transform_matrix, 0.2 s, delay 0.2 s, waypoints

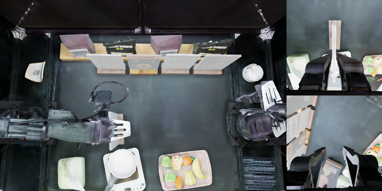R 56 -305 283, 15 39 -91, -88 -37 -31, 31. L -27 110 208, 0 0 -100, 6 -100 0, 6. Camera 3 -1 865, 14 0 -99, 1 -100 0
right matrix: 0.453 -0.878 0.154 0.056 -0.843 -0.367 0.393 -0.305 -0.288 -0.308 -0.907 0.283; gripper: 0.031
left matrix: 0.998 0.062 -0.003 -0.027 0.062 -0.998 0.005 0.110 -0.002 -0.005 -1.000 0.208; gripper: 0.006

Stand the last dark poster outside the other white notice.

right matrix: 0.448 -0.881 0.152 0.056 -0.848 -0.365 0.385 -0.305 -0.284 -0.302 -0.910 0.283; gripper: 0.032
left matrix: 0.883 0.470 -0.005 0.043 0.470 -0.883 0.007 0.170 -0.001 -0.009 -1.000 0.218; gripper: 0.000
